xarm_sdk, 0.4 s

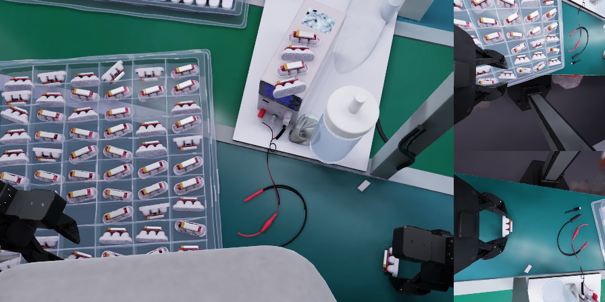R 267 -332 11, 2 26 -97, 100 -4 1, 61. L 181 266 69, -23 -40 -89, -97 9 21, 36. Camera 150 -26 891, 31 5 -95, 16 -99 0
right.set_servo_cartesian([266.8, -331.5, 10.9, 179.1, -15.1, 88.0])
right.set_gripper_position(563)
left.set_servo_cartesian([180.7, 265.9, 68.6, 166.8, -24.0, -89.7])
left.set_gripper_position(334)

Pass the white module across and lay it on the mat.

right.set_servo_cartesian([266.8, -331.5, 10.8, 179.1, -15.1, 88.0])
right.set_gripper_position(754)
left.set_servo_cartesian([181.0, 268.3, 57.8, 167.1, -23.8, -89.7])
left.set_gripper_position(345)
